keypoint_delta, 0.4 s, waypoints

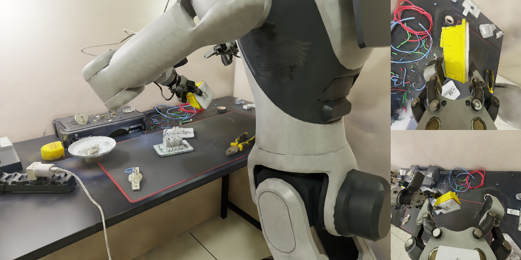R 72 164 1160, -72 56 40, 61 26 74, 117. L -7 287 1069, 58 59 56, 81 -36 -46, 55. Camera 420, 0 38 93, 100 0 0

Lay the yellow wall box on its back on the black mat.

R448518470496481487477507479 L471506443436467585471450538
